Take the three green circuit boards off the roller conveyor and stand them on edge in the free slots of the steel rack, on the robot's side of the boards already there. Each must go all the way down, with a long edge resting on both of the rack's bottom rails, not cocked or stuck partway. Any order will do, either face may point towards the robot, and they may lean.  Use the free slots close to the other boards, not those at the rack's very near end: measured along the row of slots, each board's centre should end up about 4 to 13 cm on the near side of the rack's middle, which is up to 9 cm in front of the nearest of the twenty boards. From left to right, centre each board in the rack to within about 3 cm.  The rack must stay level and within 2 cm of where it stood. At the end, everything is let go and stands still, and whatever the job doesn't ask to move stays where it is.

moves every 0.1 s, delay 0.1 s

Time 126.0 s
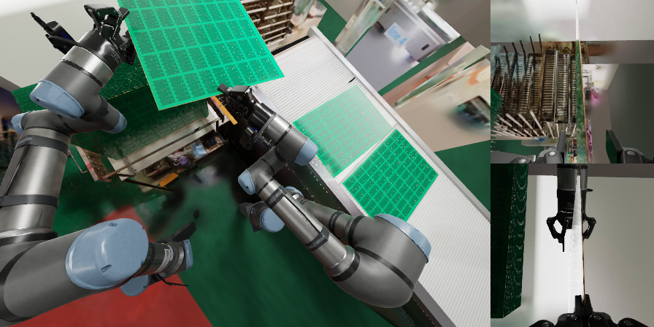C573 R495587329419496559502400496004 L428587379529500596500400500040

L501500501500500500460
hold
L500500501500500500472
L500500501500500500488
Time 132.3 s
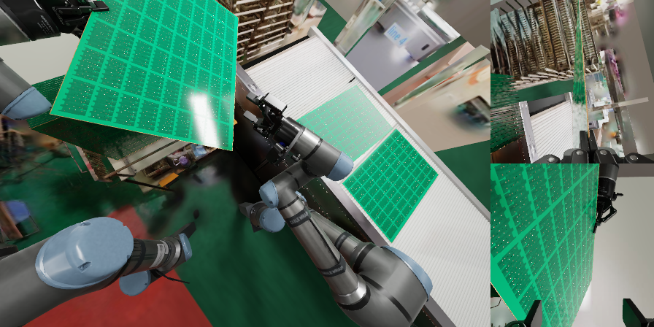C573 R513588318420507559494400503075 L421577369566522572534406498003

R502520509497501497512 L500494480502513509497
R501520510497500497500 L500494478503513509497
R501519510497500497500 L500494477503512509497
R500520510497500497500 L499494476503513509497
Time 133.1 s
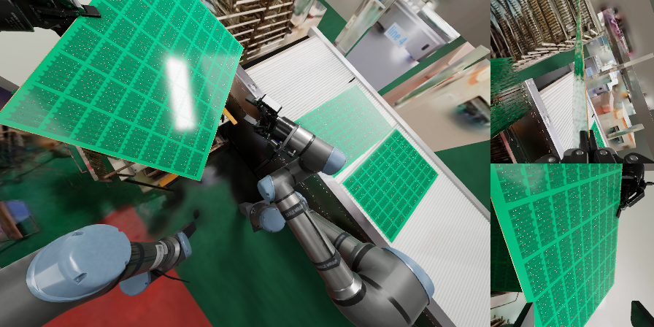C573 R513597322420514559489401508088 L421574359575531558547413486003

R499520510496501497500 L499495474504512510497
R499516508497501498500 L499497480503510507497
R499516508497501498500 L499498481503510507497
R500517509497500498500 L498498480503510508497
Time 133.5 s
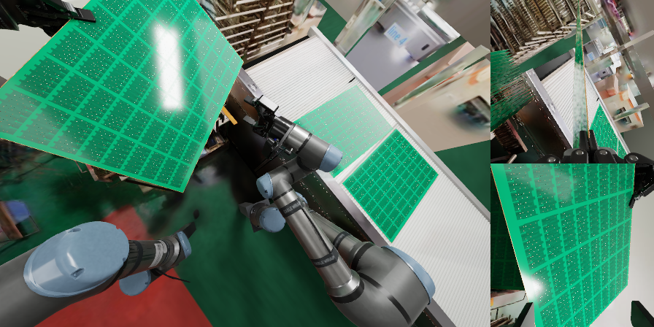C573 R513601324421517559487401511088 L421573353578535552552417478003

R500518509497500497500 L498498479503510509497
R499519510497500497500 L498497477503511510497
R499520510497500497500 L498497477504511510497
R499522511497500497500 L498497477504512511497
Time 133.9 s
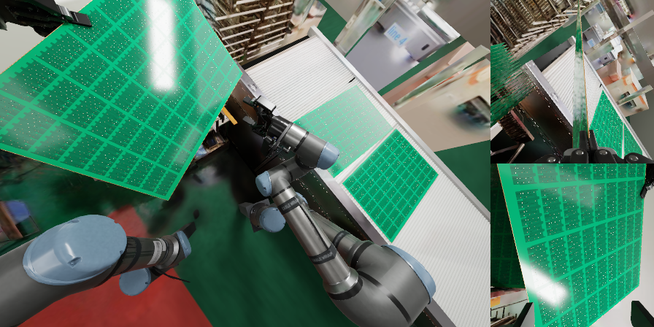C573 R513605327421520559485402513088 L420572348579540546556422472003

R499522511496500496500 L498498477505512511497
R499520510497500497500 L498498480505511510497
R499520510497501497500 L498499482506511510497
R499521510497501497500 L498499484506511511497
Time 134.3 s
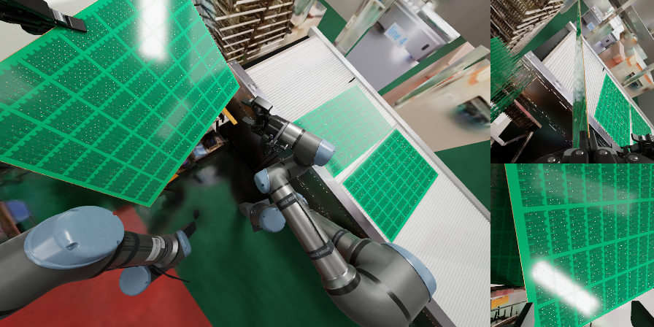C573 R512610329422523558483403516088 L420572342580545540559429463003

R499522511496501497500 L498499486507511511497
R499520510497501497500 L498500488506509510497
R499520511497500497500 L499500491507509511497
R499521511497500496500 L499501493508509511497
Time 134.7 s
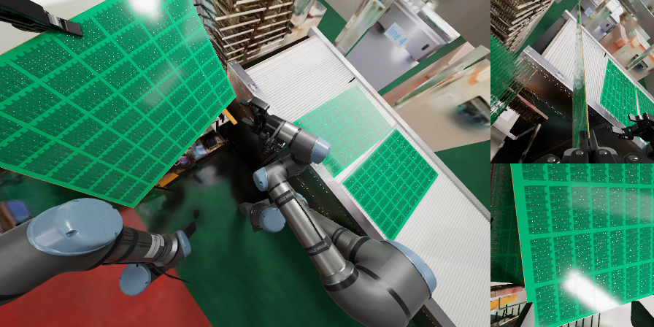C573 R512615332423527558481404519088 L419571339578550536562436454003

R499522511496500496500 L500501494509509511497
R499520510497500497500 L500501496508508510497
R499520510496500497500 L500501497509508510497
R499519510497500497500 L500502498509508511497
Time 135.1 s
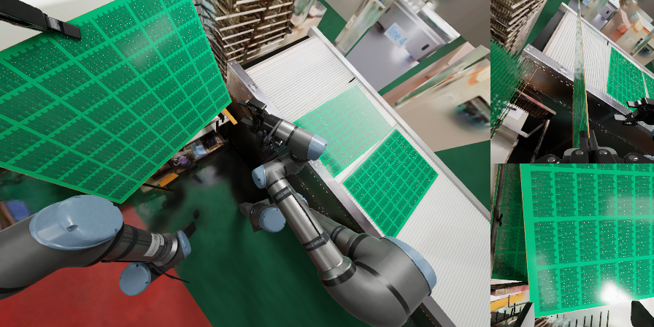C573 R512620334424530557478405521088 L419571337576555534564446445003

R499520511496500497500 L500502499510508511497
R499518510497500497500 L500502500509507510497
R499519510497501497500 L500502501510507510497
R499519511497501497500 L500501500510507511497
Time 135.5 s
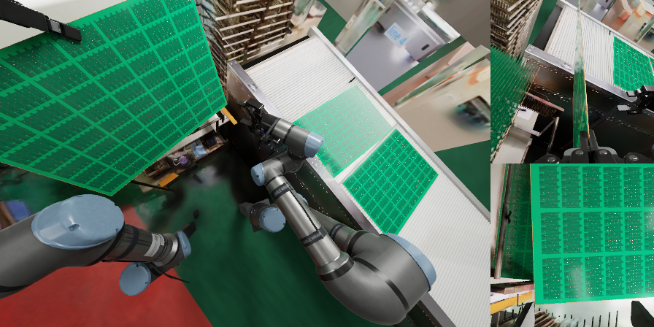C573 R512624337425534556476406524088 L419572337573559534564456438003

R499519511497501497500 L500501501511507511497
R499519510497500497500 L500501501510507510497
R500518510497500497500 L499502502510506509497
R500516509497500497500 L499502503509506508497
